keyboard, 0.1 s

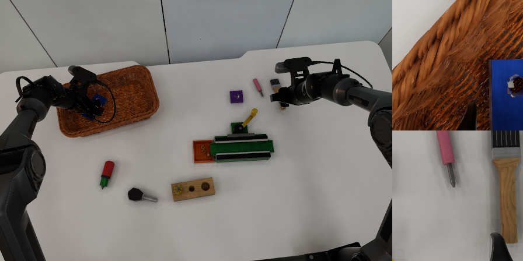R 274 783 427, -6 94 32, 99 1 15, 35. L -324 822 422, 16 94 30, 89 0 -46, 56. Camera 846, 0 92 38, 100 0 0

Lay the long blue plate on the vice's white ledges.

L> x4
